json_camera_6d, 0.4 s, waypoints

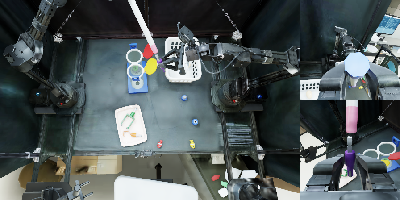R 44 -148 707, -92 8 39, 19 -77 61, 19. L -52 -318 531, 96 29 -6, -27 77 -58, 14. Camera 1021, 0 -29 -96
{"right": {"position": [0.044, -0.148, 0.707], "rotation": [-0.344, -0.632, -0.694, 0.191, -0.771, 0.608], "gripper": 0.019}, "left": {"position": [-0.052, -0.318, 0.531], "rotation": [0.118, -0.568, -0.815, -0.271, 0.771, -0.576], "gripper": 0.014}}

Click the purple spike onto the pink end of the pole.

{"right": {"position": [0.038, -0.158, 0.698], "rotation": [-0.343, -0.632, -0.694, 0.193, -0.771, 0.607], "gripper": 0.000}, "left": {"position": [-0.052, -0.318, 0.530], "rotation": [0.118, -0.569, -0.814, -0.272, 0.770, -0.577], "gripper": 0.000}}
